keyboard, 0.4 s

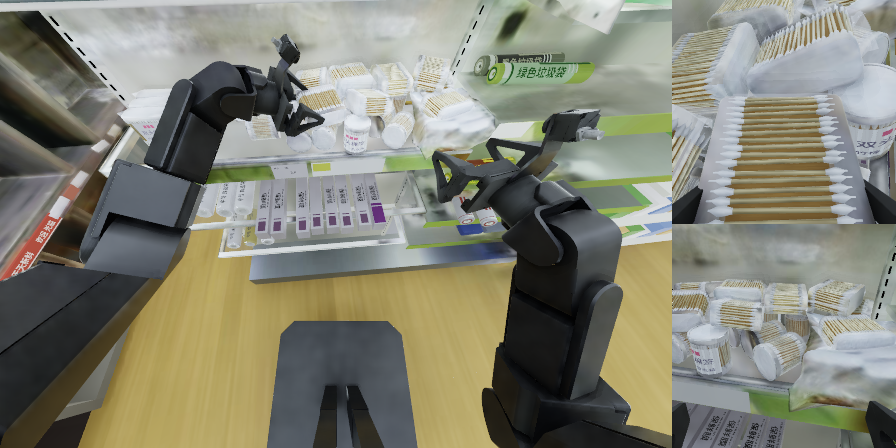R 207 220 260, -29 8 95, 96 0 29, 99. L -51 257 446, 79 43 44, 37 23 -90, 72. Base. Camera 343, 0 87 50, 100 0 0

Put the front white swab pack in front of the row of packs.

L> a13 r22 s4 q1 l2 x41 B 0 0 -0.1
